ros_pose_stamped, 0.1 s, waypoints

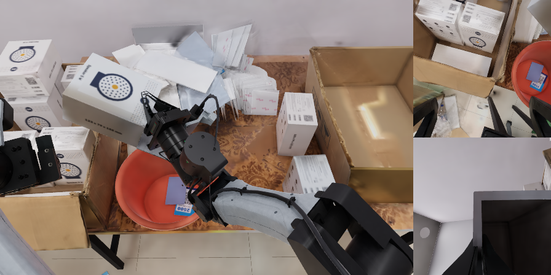R 384 165 329, 79 54 29, 6 40 -91, 5. L 211 342 339, 48 17 -86, 34 -94 0, 98. Camera -9 51 720, 60 -1 -80, -1 -100 0
right_pose: {position: {x: 0.3843, y: 0.1654, z: 0.3294}, orientation: {x: -0.480, y: 0.355, z: -0.265, w: 0.757}}
right_gripper: {position: 0.0049}
left_pose: {position: {x: 0.2112, y: 0.3424, z: 0.3392}, orientation: {x: -0.951, y: -0.164, z: -0.259, w: 0.045}}
left_gripper: {position: 0.0982}

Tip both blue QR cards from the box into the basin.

right_pose: {position: {x: 0.3939, y: 0.1546, z: 0.3088}, orientation: {x: -0.620, y: 0.334, z: -0.289, w: 0.648}}
right_gripper: {position: 0.0000}
left_pose: {position: {x: 0.2112, y: 0.3424, z: 0.3389}, orientation: {x: -0.950, y: -0.166, z: -0.259, w: 0.047}}
